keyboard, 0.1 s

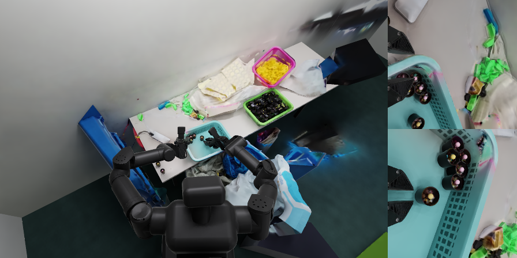R 95 1357 709, -50 74 45, 68 1 74, 17. L -76 1262 677, 1 72 70, 100 0 -2, 38. Camera 1388, 0 86 51, 100 0 0

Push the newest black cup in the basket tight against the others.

R> a4 f1 w4 x1 L> a13 s5 q1
